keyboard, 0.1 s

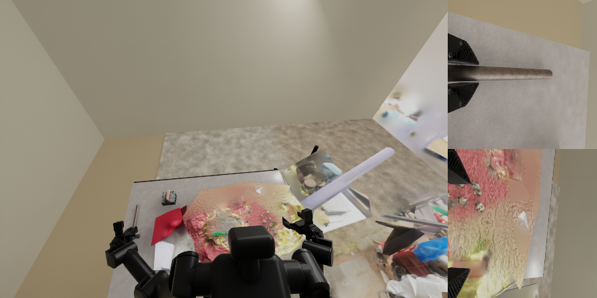R 399 1099 492, -25 60 76, 96 2 30, 103. L -653 1256 469, -13 71 69, 98 0 18, 25. Camera 1276, -1 71 71, 100 1 0

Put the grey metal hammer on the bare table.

L> z25
